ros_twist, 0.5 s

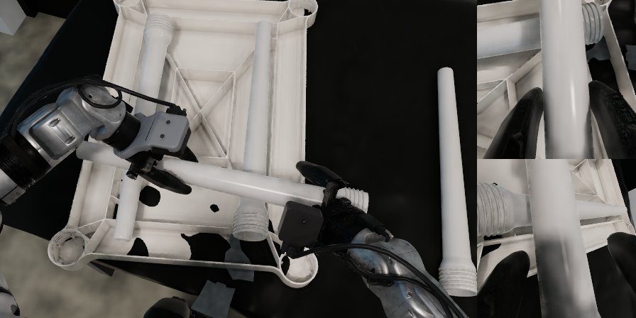R 319 -41 135, 49 67 -55, 70 8 71, 64. L 293 120 127, 4 -67 -74, -99 -13 6, 32. Camera 89 -38 714, 39 15 -91, 35 -94 0

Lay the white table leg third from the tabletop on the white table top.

right_twist: {linear: {x: -0.065, y: -0.009, z: 0.065}, angular: {x: 0.02, y: 0.04, z: -0.07}}
right_gripper: {position: 0.063}
left_twist: {linear: {x: 0.005, y: 0.001, z: 0.000}, angular: {x: -0.02, y: 0.00, z: 0.09}}
left_gripper: {position: 0.000}
